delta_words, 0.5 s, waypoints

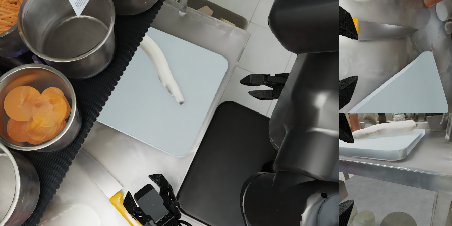R 221 1018 365, -88 47 12, 46 88 -6, 95. L -82 940 61, -44 72 54, 79 2 62, 66. Camera 1017, 0 96 27, 100 0 0

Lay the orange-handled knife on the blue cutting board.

R right 0 tipaway 0 close 1 L left 20 down 19 near 95 tipaway 1 ccw 4 tipright 1 close 1
